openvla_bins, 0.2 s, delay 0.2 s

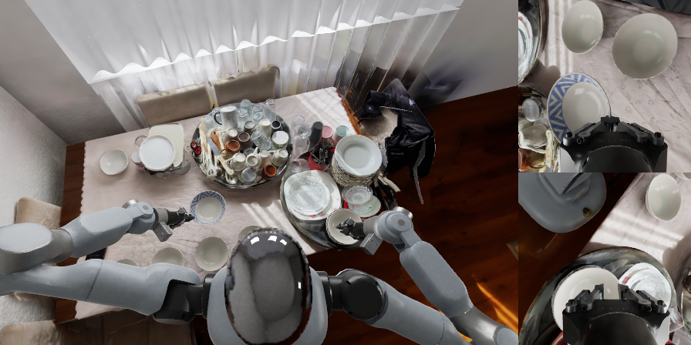R 316 225 1092, -30 20 93, -73 -68 -9, 23. L -271 188 1147, 39 15 91, -68 71 18, 2. Camera 1266, -2 -46 -89

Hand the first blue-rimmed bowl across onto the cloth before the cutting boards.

153 139 130 127 134 137 60 84 128 135 128 117 107 0
